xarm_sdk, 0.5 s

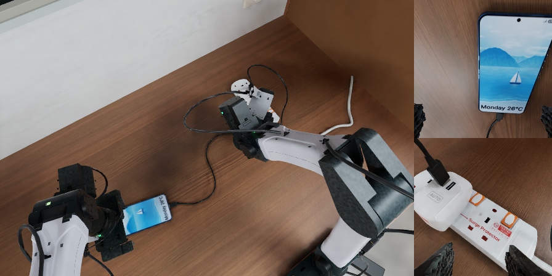R 419 -353 86, 46 -69 -56, -83 -56 2, 40. L 345 118 88, -6 -21 -98, 97 -24 -1, 89. Camera 159 9 764, 36 -25 -90, -56 -83 1
right.set_servo_cartesian([419.0, -353.2, 86.5, 178.0, -56.1, -54.3])
right.set_gripper_position(377)
left.set_servo_cartesian([344.8, 118.4, 87.7, -179.4, 12.5, 76.5])
left.set_gripper_position(848)

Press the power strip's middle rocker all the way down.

right.set_servo_cartesian([418.8, -353.2, 86.3, 178.0, -56.0, -54.3])
right.set_gripper_position(845)
left.set_servo_cartesian([344.9, 118.2, 87.5, -179.5, 12.6, 76.5])
left.set_gripper_position(850)
